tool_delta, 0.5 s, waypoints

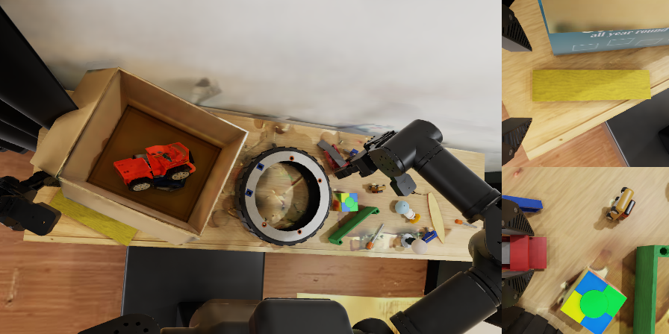R 585 981 78, 5 100 -6, -80 1 -61, 44. L -226 922 -17, 20 98 0, -50 10 -86, 82. Camera 1019, 28 96 7, 96 -28 0

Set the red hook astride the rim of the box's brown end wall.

R502500456500501499456 L501500501500500500499
